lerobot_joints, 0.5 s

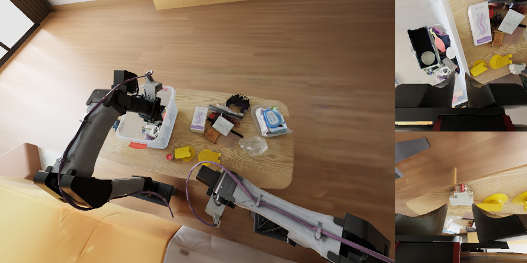R joints 73 95 66 -62 0 -93, 114 -49 78, -1 -2 -100, 23 97 -2, 63. L joints 6 83 81 -61 15 15, 314 306 214, 47 -22 -86, -26 -96 11, 25. Camera 54 -2 728, 38 19 -90, 23 -97 -11
{"right_j1.pos": 73.4, "right_j2.pos": 95.2, "right_j3.pos": 65.7, "right_j4.pos": -61.9, "right_j5.pos": -0.3, "right_j6.pos": -93.1, "right_grip.pos": 72, "left_j1.pos": 5.7, "left_j2.pos": 82.5, "left_j3.pos": 81.0, "left_j4.pos": -61.1, "left_j5.pos": 15.3, "left_j6.pos": 15.4, "left_grip.pos": 29}

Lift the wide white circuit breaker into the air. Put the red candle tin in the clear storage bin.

{"right_j1.pos": 73.4, "right_j2.pos": 95.2, "right_j3.pos": 65.7, "right_j4.pos": -61.9, "right_j5.pos": -0.3, "right_j6.pos": -93.1, "right_grip.pos": 74, "left_j1.pos": -28.9, "left_j2.pos": 61.3, "left_j3.pos": 63.3, "left_j4.pos": -61.3, "left_j5.pos": -4.3, "left_j6.pos": 5.9, "left_grip.pos": 61}
